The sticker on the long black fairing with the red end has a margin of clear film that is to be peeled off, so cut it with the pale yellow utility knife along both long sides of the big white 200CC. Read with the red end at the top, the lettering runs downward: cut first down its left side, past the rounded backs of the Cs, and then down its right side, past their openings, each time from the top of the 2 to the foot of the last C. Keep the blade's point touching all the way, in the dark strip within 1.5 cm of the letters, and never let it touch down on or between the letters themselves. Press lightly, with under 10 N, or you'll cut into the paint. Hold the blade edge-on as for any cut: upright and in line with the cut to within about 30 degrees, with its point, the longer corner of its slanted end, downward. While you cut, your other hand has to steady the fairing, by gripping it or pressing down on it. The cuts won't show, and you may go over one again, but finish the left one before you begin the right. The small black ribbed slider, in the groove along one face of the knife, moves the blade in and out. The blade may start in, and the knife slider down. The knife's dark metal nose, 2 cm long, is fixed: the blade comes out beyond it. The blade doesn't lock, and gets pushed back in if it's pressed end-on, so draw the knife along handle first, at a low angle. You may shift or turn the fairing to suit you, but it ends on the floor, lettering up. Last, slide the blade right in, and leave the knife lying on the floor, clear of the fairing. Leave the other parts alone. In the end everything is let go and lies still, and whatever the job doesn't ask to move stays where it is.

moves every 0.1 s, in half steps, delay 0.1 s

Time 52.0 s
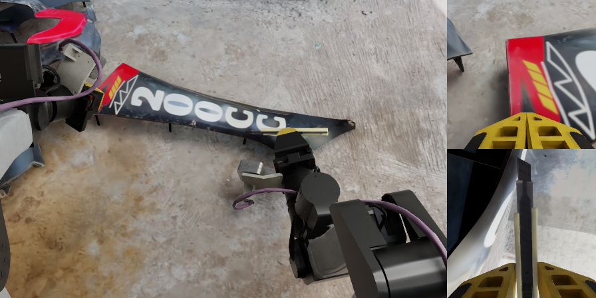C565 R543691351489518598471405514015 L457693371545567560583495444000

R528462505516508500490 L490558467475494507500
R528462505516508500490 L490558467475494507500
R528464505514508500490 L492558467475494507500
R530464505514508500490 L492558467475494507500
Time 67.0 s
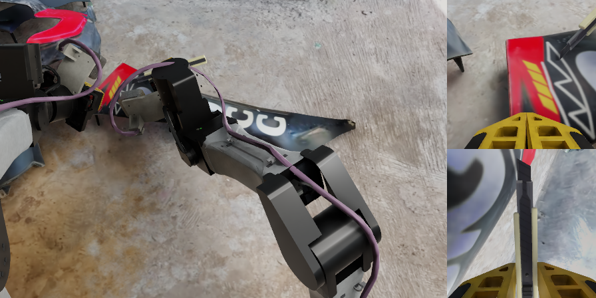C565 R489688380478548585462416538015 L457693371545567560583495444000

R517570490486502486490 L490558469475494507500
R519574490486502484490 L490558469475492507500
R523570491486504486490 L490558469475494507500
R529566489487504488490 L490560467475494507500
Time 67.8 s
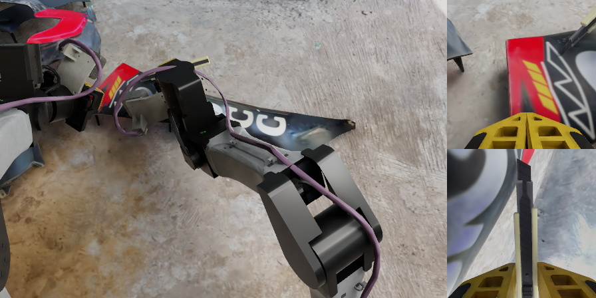C565 R490688380477546586464414536015 L457693371545567560583495444000

R539556480484504486490 L490558467475494507500
R539554480484504486490 L490558467475494507500
R537552478483502488490 L490558467475494507500
R535552478485502488490 L490558467475494507500
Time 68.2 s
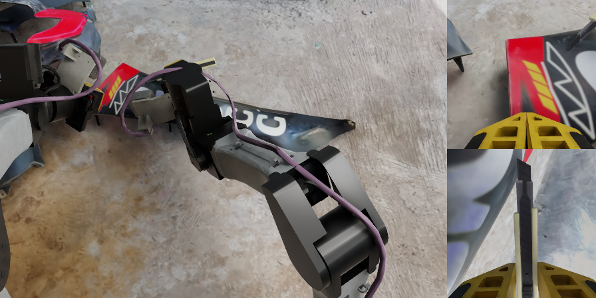C565 R494688380478546586465414537015 L457693371545567560583495444000

R533550478485502488490 L490558469475494507500
R529550479485500488490 L490558469475494507500
R529550479485500488490 L490558467475494507500
R529552479485500488490 L490558467475494507500
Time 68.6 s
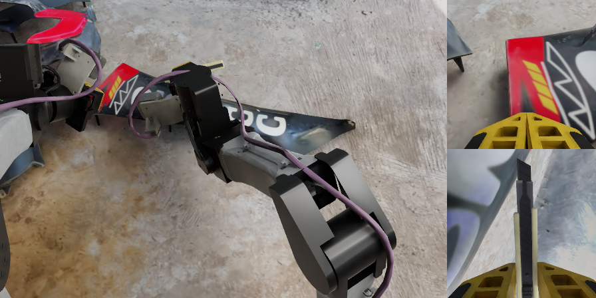C565 R497688379479546586466414538015 L457693371545567560583495444000

R529552479485500488490 L490558467475494507500
R529552479485500488490 L490558469475494507500
R529552479483500488490 L490558467475494507500
R529552479483502488490 L490558467475494507500
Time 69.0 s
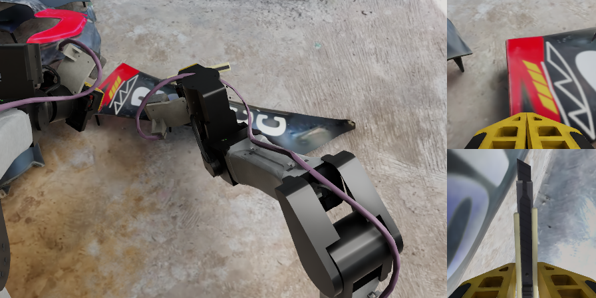C565 R500689378479546587467414538015 L457693371545567560583495444000

R522552480483500488490 L490558469475494507500
R523552478485500490490 L490558467475494507500
R525552479485500490490 L490558469475494507500
R529552479485502490490 L490558469475494507500
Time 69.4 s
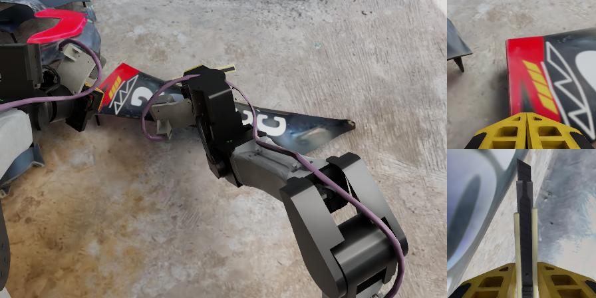C565 R503689377480546587467414538015 L457693371545567560583495444000

R528552481483500488490 L490558467475494507500
R528552481483500488490 L490558467475494507500
R529552479483500488490 L490560467475494507500
R529552477485500488490 L490560467475494507500
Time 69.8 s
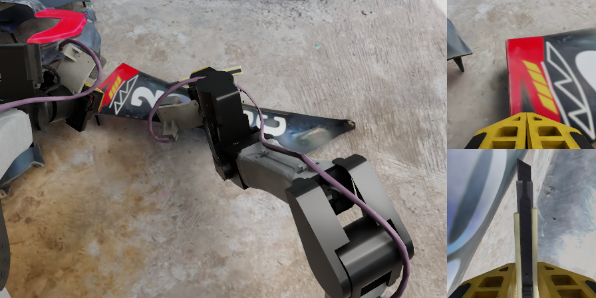C565 R506689377481546587467414539015 L457693371545567560583495444000

R523552478485500488490 L490558469475494507500
R523552478485500490490 L490558469475494507500
R522552480483500490490 L490558467475494507500
R527552479483500488490 L490558469475494507500
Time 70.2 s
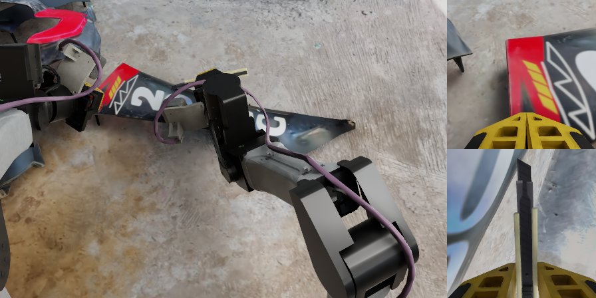C565 R508689376482546587468414539015 L457693371545567560583495444000

R529552479483500488490 L490558469475494507500
R527552477483500488490 L490558469475494507500
R527552477483500490490 L490558469475492507500
R525552477483500490490 L490558469475492507500
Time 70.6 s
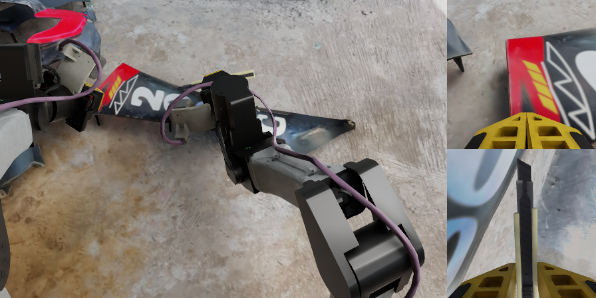C565 R511690376483546587468414539015 L457693371545567560583495444000

R523552478483500490490 L490560467475494507500
R521552478483498488490 L490558467475494507500
R523552478483498488490 L490558467475494507500
R525552477483498488490 L490558467475494507500
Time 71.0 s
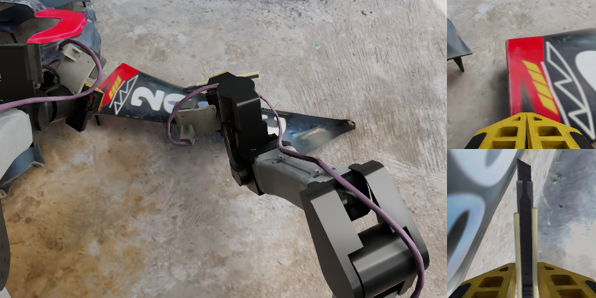C565 R514690375483546587468414540015 L457693371545567560583495444000

R527552477483500490490 L490558467475494507500
R525552477483500490490 L490558467475494507500
R525552477483500490490 L490558467475494507500
R525552477483498490490 L490558467475494507500
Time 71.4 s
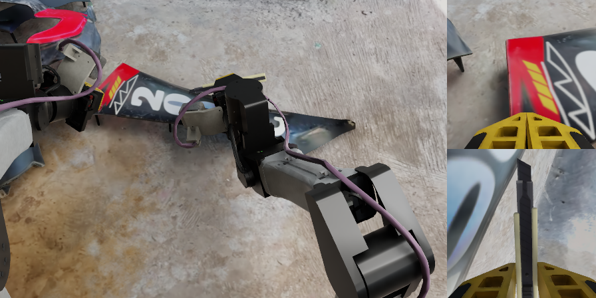C565 R517690374484546587468414540015 L457693371545567560583495444000

R521552478483498490490 L490558467475494507500
R521552478483498490490 L490558467475494507500
R521550478483498490490 L490558467475494507500
R523552477483498488490 L490558467475494507500
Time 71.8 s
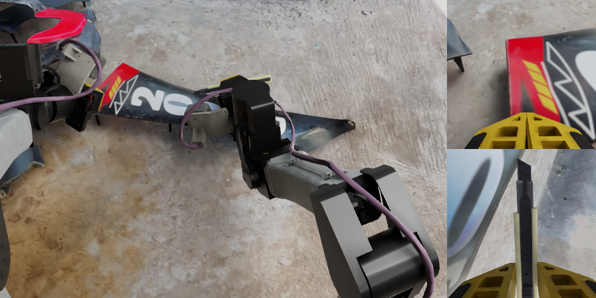C565 R519690374484546587468414540015 L457693371545567560583495444000

R527552477483500488490 L490558467475494507500
R527552477483500488490 L490558467475494507500
R527552477483500490490 L490558467475494507500
R527552477483500490490 L490558467475494507500
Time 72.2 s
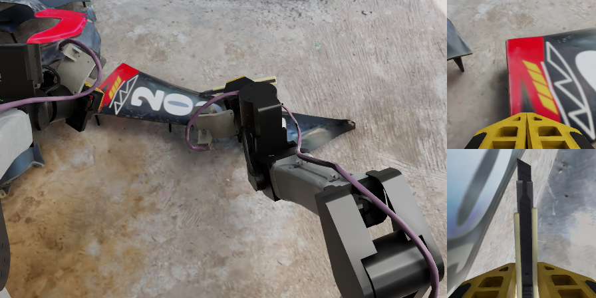C565 R522691373484546587468414540015 L457693371545567560583495444000

R523552478483500490490 L490558467475494507500
R520550480483498490490 L492558467475494507500
R521550478483498490490 L492558467475494507500
R525550479483498492490 L492558469475494507500
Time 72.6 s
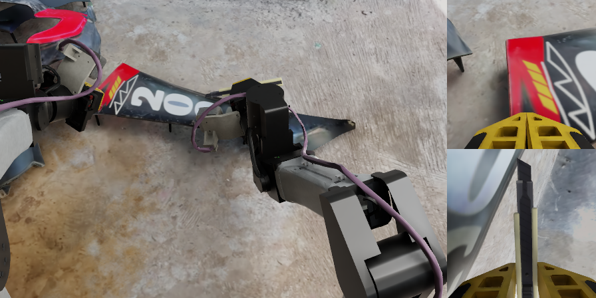C565 R524691373485547587467414540015 L457693371545567560583495444000

R525550477483498492490 L490558469475494507500
R523550478483498492490 L490558467475494507500
R523548478483498492490 L490558467475494507500
R523550478483498492490 L490558467475494507500
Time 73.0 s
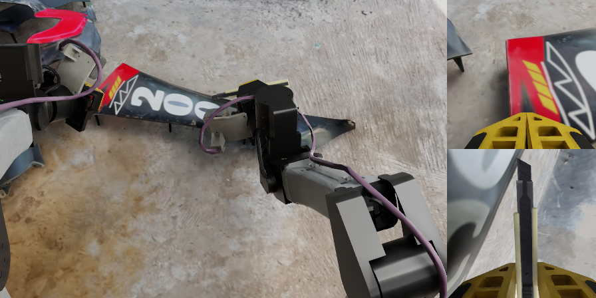C565 R528691372485547587467415540015 L457693371545567560583495444000

R521550478483500492490 L492558467475494507500
R521548478485500492490 L490558467475494507500
R521548478485500492490 L490558467475494507500
R525548479485500492490 L492558467475494507500
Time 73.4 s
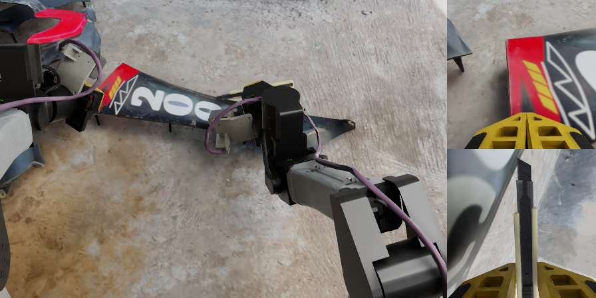C565 R530691372485547587467414540015 L457693371545567560583495444000

R525548479483498492490 L492558467475494507500
R525548479485498492490 L492556469475494507500
R525548479485498494490 L490558467475494507500
R523548478485498494490 L490558467475494507500
